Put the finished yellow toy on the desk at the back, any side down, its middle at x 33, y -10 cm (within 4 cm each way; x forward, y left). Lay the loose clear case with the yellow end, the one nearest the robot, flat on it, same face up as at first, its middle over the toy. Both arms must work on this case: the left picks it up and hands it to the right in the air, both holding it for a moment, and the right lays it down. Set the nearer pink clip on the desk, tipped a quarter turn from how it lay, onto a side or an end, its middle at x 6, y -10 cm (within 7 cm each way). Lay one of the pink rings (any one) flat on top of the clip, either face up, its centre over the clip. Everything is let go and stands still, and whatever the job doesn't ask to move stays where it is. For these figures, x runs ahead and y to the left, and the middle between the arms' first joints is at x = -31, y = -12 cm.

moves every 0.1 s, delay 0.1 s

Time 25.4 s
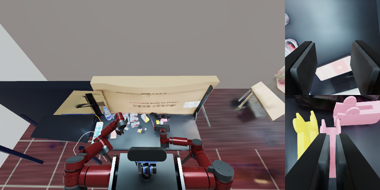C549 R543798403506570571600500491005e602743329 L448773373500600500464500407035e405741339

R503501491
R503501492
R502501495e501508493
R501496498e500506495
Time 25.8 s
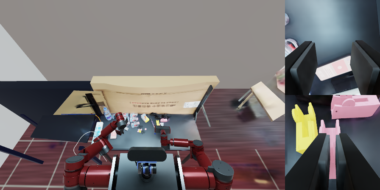C549 R544798399506570571600500491005e604745328 L448773373500600500464500407035e405741339

R499492498
R499487494500499500540
R499484488500499500540
R499491493500500500528
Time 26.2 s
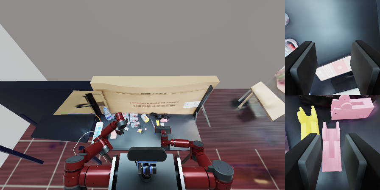C549 R544794396506571570600500492032e604746327 L448773373500600500464500407035e405741339

R499498499500500500508
hold
hold
hold
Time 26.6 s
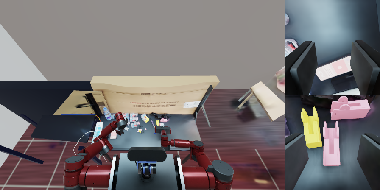C549 R544792395506571570600500491050e604746327 L448773373500600500464500407035e405741339

R500506501500499500483
R499512501500498500483
R500509500500499500494
R500509500
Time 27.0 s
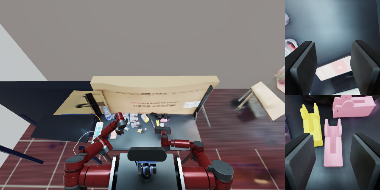C549 R543795396505571571600500493034e605746327 L448773373500600500464500407035e405741339

R500513501500499500500
R501510500
R502510499
R500513500
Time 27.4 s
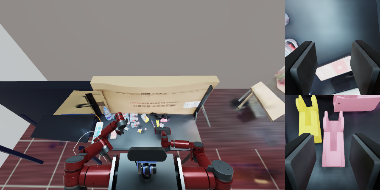C549 R543799396504571571600500494034e605747326 L448773373500600500464500407035e405741339

R500514500
R500507499500500500467
R501502499500500500467
R500501500500500500479
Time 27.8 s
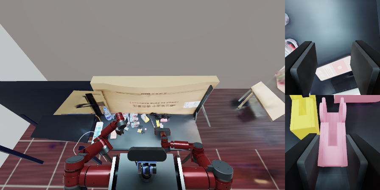C549 R543803396504571571600500494022e604748325 L448773373500600500464500407035e405741339

R500500500500500500479
R500500500500500500479
R497480488
R493460477
R489454475
R489454475
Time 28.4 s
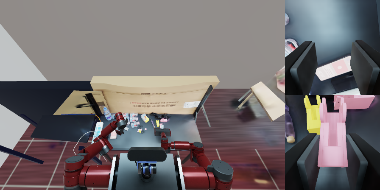C549 R542792389505571571600499494022e604747326 L448773373500600500464500407035e405741339

R488454474e485498502
R489454474e481498501
R492475485
R495494497
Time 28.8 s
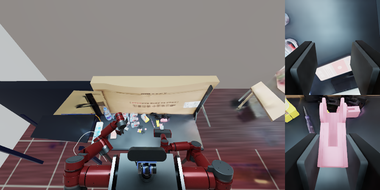C549 R539774379505571571600499494022e599746327 L448773373500600500464500407035e405741339

hold
hold
R498500500499501502490e498500500
R495502500496505507490e496503498
R491504499492509514490e493506494
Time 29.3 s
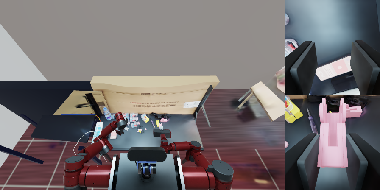C549 R537774379503572570600503492022e598746327 L448773373500600500464500407035e405741339

R486507497488513520490e492509491
R483510496483517525490e489512488
R479512494480520529490e487514485
R477514491477522531490e486515483
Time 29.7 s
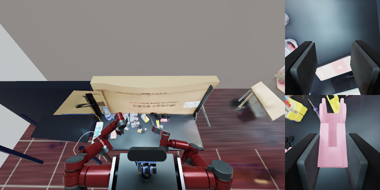C549 R531777378491584554589531467022e594750323 L448773373500600500464500407035e405741339

R475516487473524532490e485515481
R474517485470525532490e484515479
R473516483469525530490e483514478
R473514482468524528490e483513478
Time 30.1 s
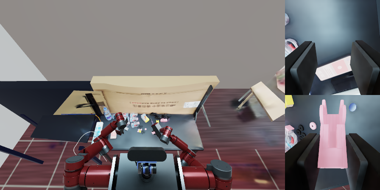C549 R520784373462589526548543424022e588757315 L448773373500600500464500407035e405741339

R475512482469522526490e484511479
R478510483471519522490e486509480
R481508485476515517490e488507484
R485505489482511513490e491505487
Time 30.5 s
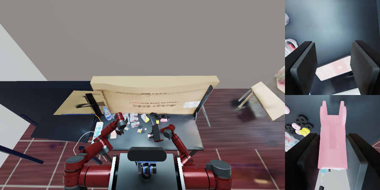C549 R509788366435576505508514401022e581761306 L448773373500600500464500407035e405741339

R492503493489506508490e495503492
R497501498496502502490e498501497
R500501500
hold
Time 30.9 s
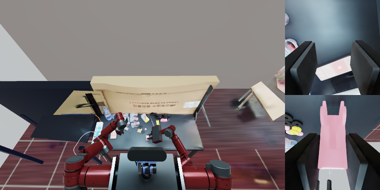C549 R506789364428570501499500400022e579762303 L448773373500600500464500407035e405741339

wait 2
R500503500500501499490
R500507500500501497490
R499509499
R499510499
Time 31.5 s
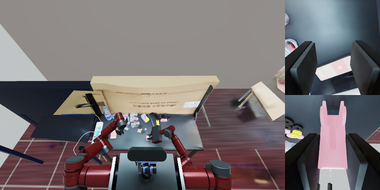C549 R506791364430571502498500400022e579762303 L448773373500600500464500407035e405741339

R500507499500499500515
R501502500500499500515
R501500501500500500509
hold
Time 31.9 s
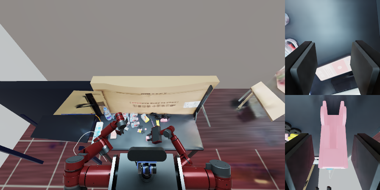C549 R506793363430572501499500400037e579762303 L448773373500600500464500407035e405741339

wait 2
R514484500
R528468500
R532464502
R532464502
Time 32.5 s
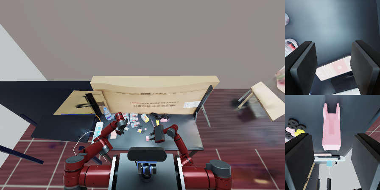C549 R514785363430572500499500400037e582762305 L448773373500600500464500407035e405741339

R532464503
R532463503
R518478503
R504495502
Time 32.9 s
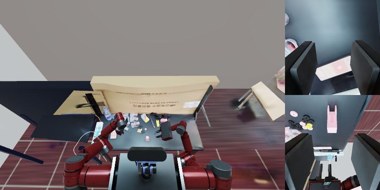C549 R527770363430572501499500400037e586761310 L448773373500600500464500407035e405741339

hold
hold
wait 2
L504501501500499499500e501500500
L512505504500496497500e504501499
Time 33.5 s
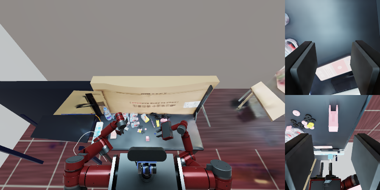C549 R527770363430571501499500400037e587760311 L448773373501600500465500406035e406741339

L523510509500493495500e509501498
L533515512500490492500e512501498
L540519515500487490500e514502497
L544522517500485490500e517501496
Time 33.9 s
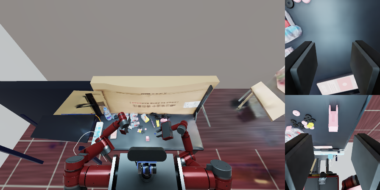C549 R527770363430571501499500400037e587760311 L460778378511599501477504403035e409741338

L546523518499484490500e519500496
L548524519499484489500e520500495
L546525518500484489500e520501494
L544524516500485489500e519501493
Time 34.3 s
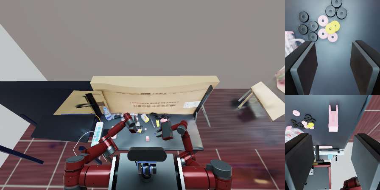C549 R527770363430571501499500400037e587760311 L480789387527596506503505400034e417741336

L541523513499486490500e519499494
L536522510499487491500e517498494
L530518507499489492500e515499495
L523515505499492494500e512499496
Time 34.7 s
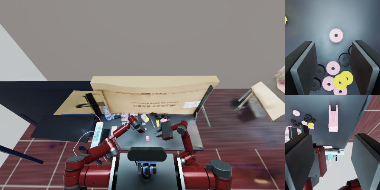C549 R527770363430571501499500400037e587760311 L497798393539591512525502403034e425741334

L518511503500494496500e509498497
L510506501500496498500e505500498
L503502499e502500499
hold
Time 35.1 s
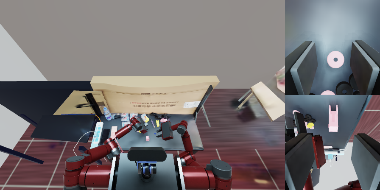C549 R527770363430571501499500400037e587760311 L503802394543589515533500406034e428740333

hold
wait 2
L501501500
L502502500
L502501499
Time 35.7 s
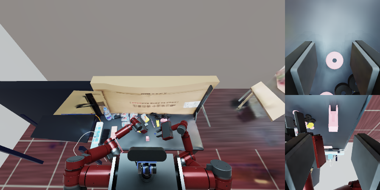C549 R527770363430571501499500400037e587760311 L504803394543589515533500406034e428740332

L501501499
L500502500
L500502500e495498504
L500502500e495497505
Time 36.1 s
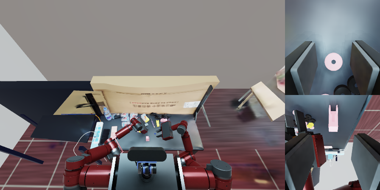C549 R527770363430571501499500400037e587760311 L504803393543589515533500406034e428740332

L498503502
L500503501
L500502500
L500502500
